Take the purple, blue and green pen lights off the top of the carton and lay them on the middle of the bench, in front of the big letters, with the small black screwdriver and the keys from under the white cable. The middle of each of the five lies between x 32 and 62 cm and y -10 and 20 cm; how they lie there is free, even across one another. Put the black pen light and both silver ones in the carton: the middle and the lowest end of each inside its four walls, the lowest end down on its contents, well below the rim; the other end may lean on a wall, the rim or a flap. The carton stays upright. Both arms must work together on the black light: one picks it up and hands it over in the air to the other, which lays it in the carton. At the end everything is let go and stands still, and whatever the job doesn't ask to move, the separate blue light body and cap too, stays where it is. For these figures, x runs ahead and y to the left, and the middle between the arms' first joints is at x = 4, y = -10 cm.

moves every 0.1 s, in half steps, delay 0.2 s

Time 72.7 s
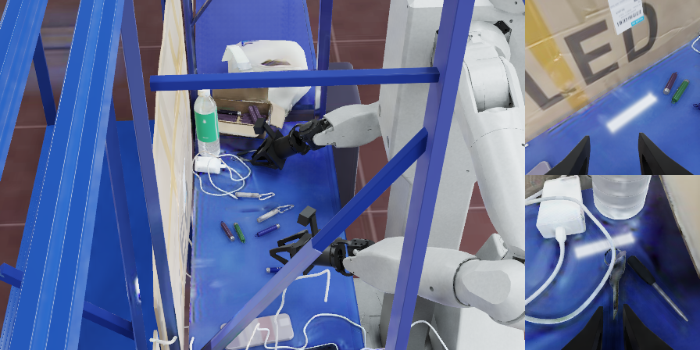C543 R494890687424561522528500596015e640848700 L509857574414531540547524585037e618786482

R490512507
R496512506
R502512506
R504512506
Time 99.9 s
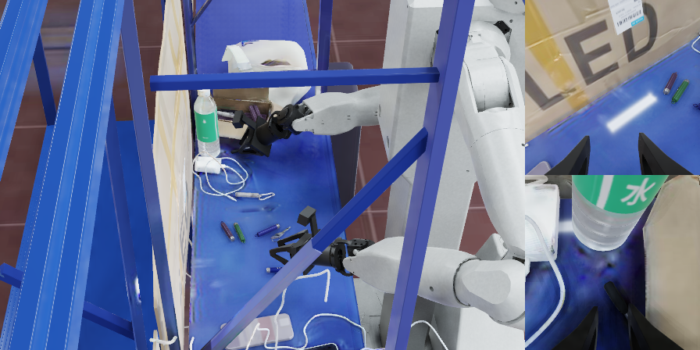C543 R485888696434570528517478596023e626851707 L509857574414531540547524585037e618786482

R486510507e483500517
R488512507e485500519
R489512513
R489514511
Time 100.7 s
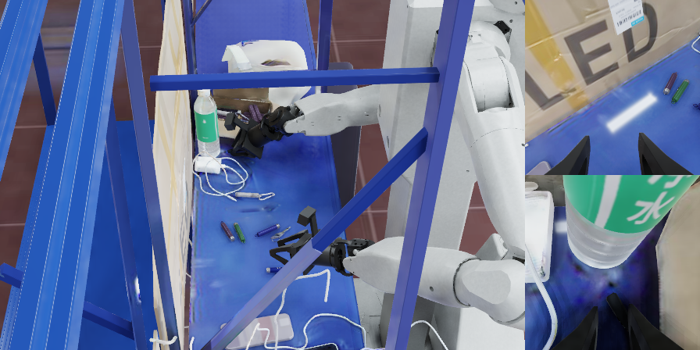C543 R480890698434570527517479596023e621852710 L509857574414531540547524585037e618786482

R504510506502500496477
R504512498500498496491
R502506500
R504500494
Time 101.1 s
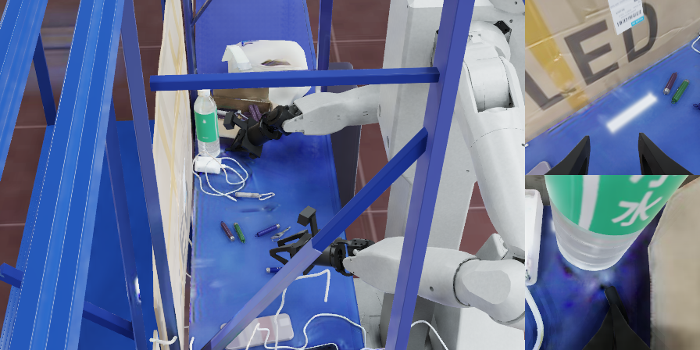C543 R480891700435570528518477596000e620852710 L509857574414531540547524585037e618786482

hold
hold
hold
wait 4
R500500500500500500524
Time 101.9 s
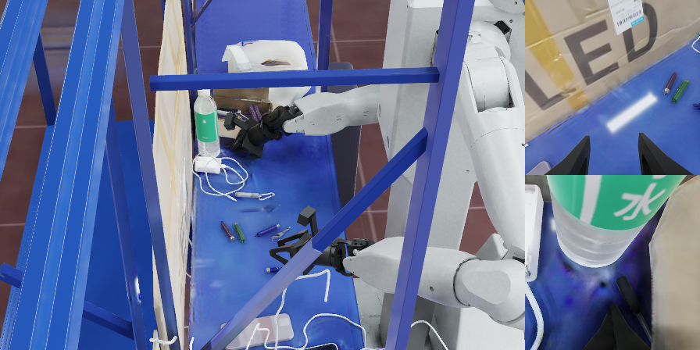C543 R480891699435571529517477596000e620852710 L509857574414531540547524585037e618786482

R498500500500500500524
R498500498498500500518
R500504498
R500504498
hold
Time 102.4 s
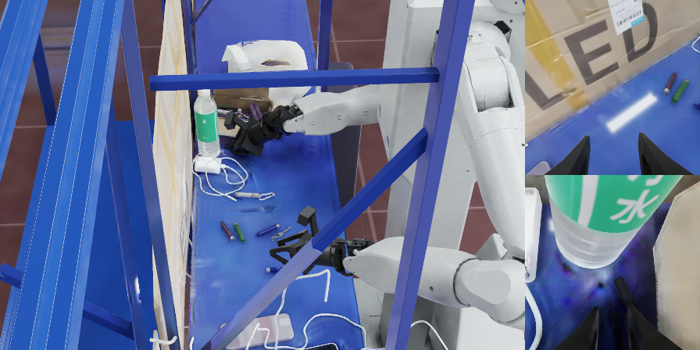C543 R480890700435570529518476596022e621852710 L509857574414531540547524585037e618786482

hold
R508492494500498508500
R519480489501496514500
R535468488505496520500
R537454492506496526500
R530462496505496522500
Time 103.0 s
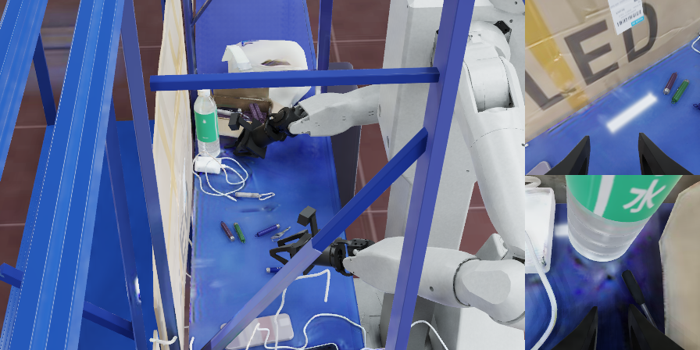C543 R483889697430567527517478596024e624851712 L509857574414531540547524585037e618786482

R522474499505498514500
R508484502504500508500
R500488504
R496488506
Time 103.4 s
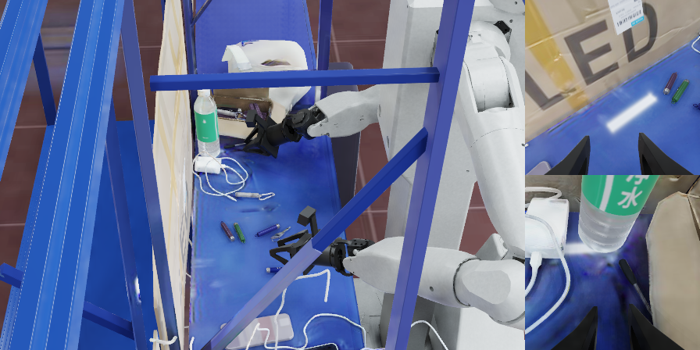C543 R489884695423557526516478596024e633848716 L509857574414531540547524585037e618786482

R496488506
R496488506
R496488506
R496492504
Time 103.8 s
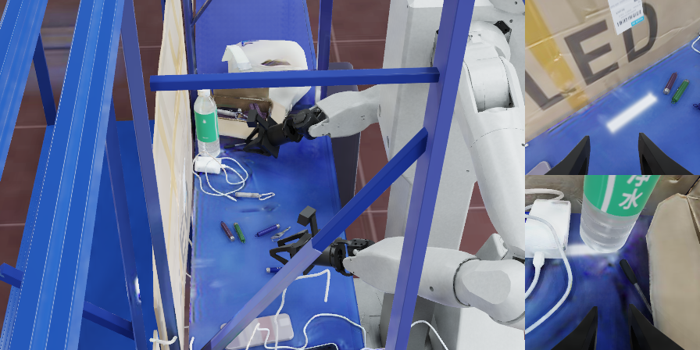C543 R489884695422557526516478596024e633848716 L509857574414531540547524585037e618786482

R498496502
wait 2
R520492497 L495502518498506504500
R542486494 L492502534494512508500
R563482492 L487502555489518515500
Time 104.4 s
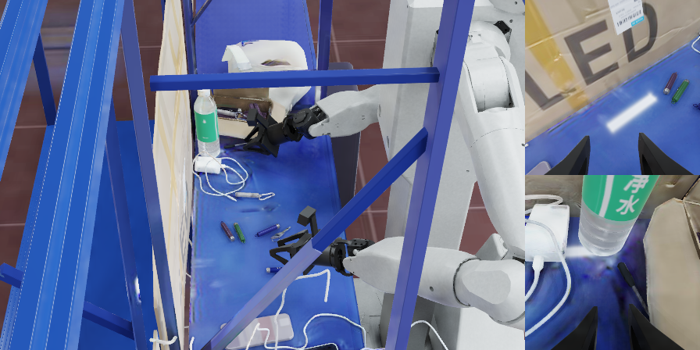C543 R489882695421556527517478596024e635847717 L509857574414531540548524584037e618787482

R575488488 L482502567487520519500
R575486486e575474482 L480506573487522519500
R573484486e576472476 L478504573487524519500
R575486484 L476502571485524519500
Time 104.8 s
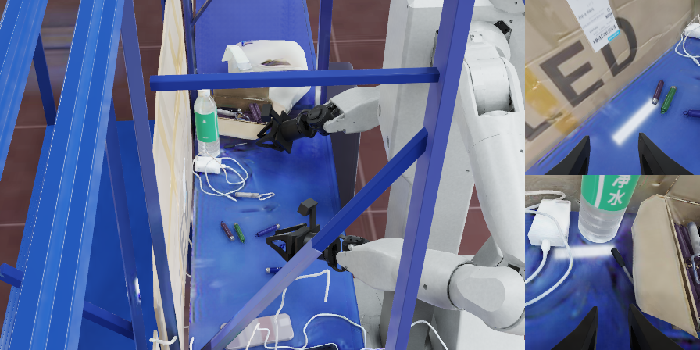C543 R499877694421554527517477596024e644844717 L507857585417525549555537575037e617795486

R573486486 L476500569485522521500
R563486492 L476500571485522521540
R553490491e553472481 L478502571485524521540
R530496494e535484476 L476500571485524521538e474554539
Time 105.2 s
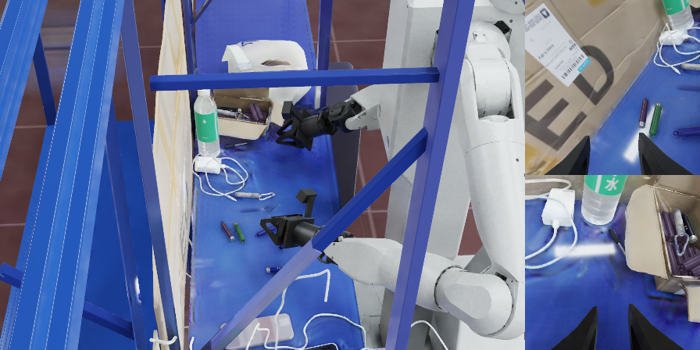C543 R511874692421555527517477596024e655838715 L504858597422521559560551561037e614805491

R514502495 L474498569485524523518e472552540
R502504498 L478500571485524521507
L480500573485526521500
L476496571485526523500
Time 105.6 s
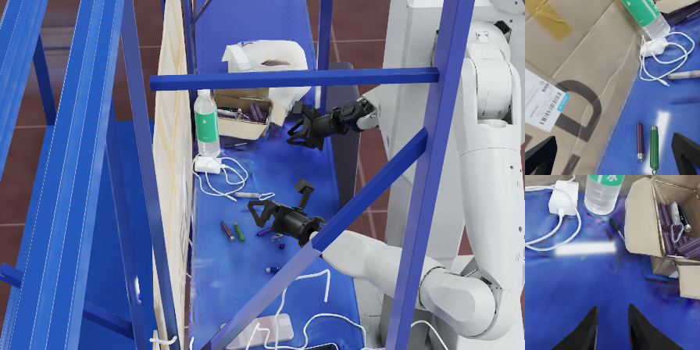C543 R519872690421555527517477596024e663834713 L501860613432519571561569540089e608815498

Re505502482 L474496571485526523500
Re505502482 L476498571485524521500
L476498571487524521500
L478496573487526521500
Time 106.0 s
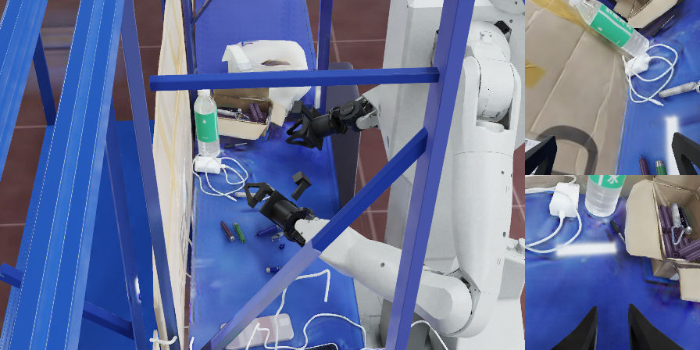C543 R518872691421555527517477596024e663835712 L498861626444519581555581519089e599822505

L476496573485526523500
L476496573485524523500e447530549
L476496575485524521500e447528553
L481498577487524519500
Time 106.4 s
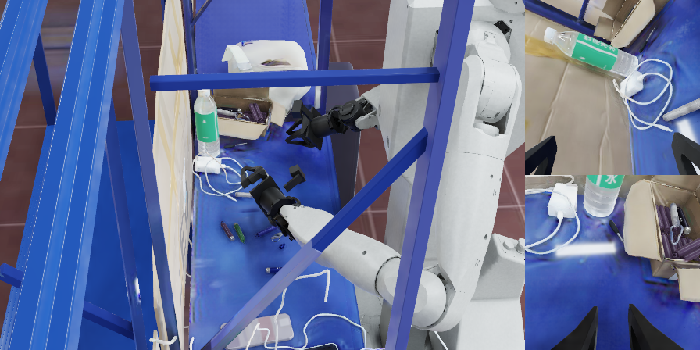C543 R518872691421555527517478596024e663835711 L495863638455521587546589502089e590826511

L482500575487524519500
L476498573489520517500
L476498573489518515500
L480502575491516514500
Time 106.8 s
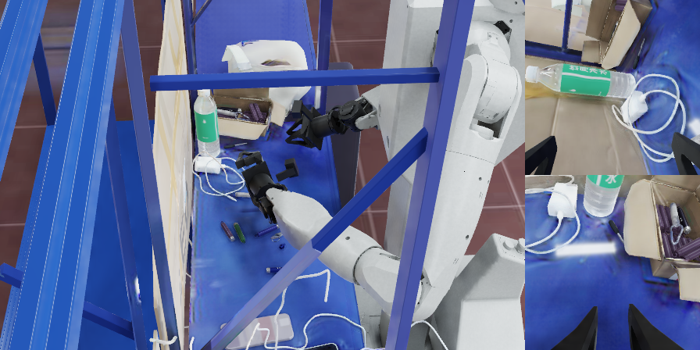C543 R518872691421555527517478596024e663835711 L492864654468526591530594484089e578831522

L481502577491514512500
Re503500490 L482506575493512510500
Re503500490 L482504575495512510500
L482508575496510508500
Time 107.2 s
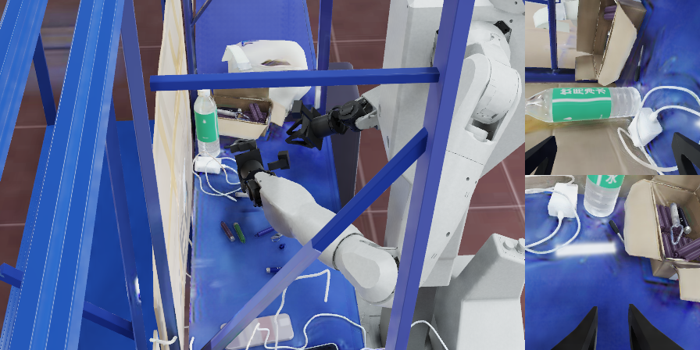C543 R518872691421555527517477596024e663835711 L488866667476531592520594474089e568833533

L482508575496508508500e470516568
L484508575498506506500e474516571
L487510577498508506500
L486510573496508506500
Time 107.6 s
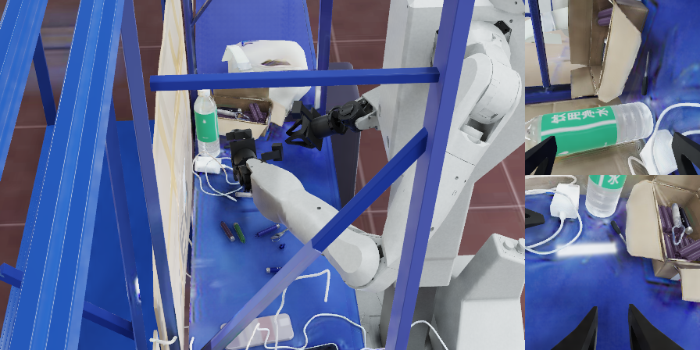C543 R518872690421555526517478596024e663835710 L484869680479533592513594469089e561835545

L482506567496506506500
L487498549500504504500
L492500540500504504500
L494510534
